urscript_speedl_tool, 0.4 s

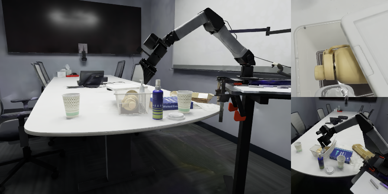R 5 98 995, -63 78 5, 5 -3 100, 56. Camera 265, 0 18 98, 100 0 0

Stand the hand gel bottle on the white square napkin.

speedl(in_tool([-0.039, -0.001, 0.058, 0.01, 0.00, 0.01]), a=5)
rq_move(65)
